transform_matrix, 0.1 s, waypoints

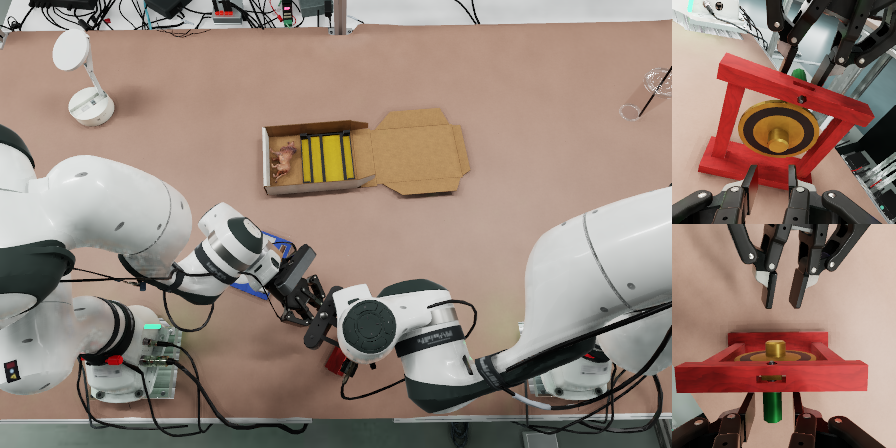R -39 -28 152, 1 0 -100, 88 -48 0, 36. L 15 55 99, -58 -65 -49, -81 44 38, 29. Camera -91 14 1037, 34 1 -94, 0 -100 -1
right matrix: 0.480 0.877 0.006 -0.039 0.877 -0.480 0.002 -0.028 0.005 0.004 -1.000 0.152; gripper: 0.036
left matrix: 0.032 -0.811 -0.584 0.015 -0.621 0.442 -0.647 0.055 0.783 0.383 -0.490 0.099; gripper: 0.029

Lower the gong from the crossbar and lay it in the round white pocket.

right matrix: 0.480 0.877 0.006 -0.039 0.877 -0.480 0.000 -0.029 0.003 0.005 -1.000 0.153; gripper: 0.037
left matrix: 0.029 -0.826 -0.562 0.013 -0.593 0.438 -0.675 0.047 0.805 0.353 -0.477 0.108
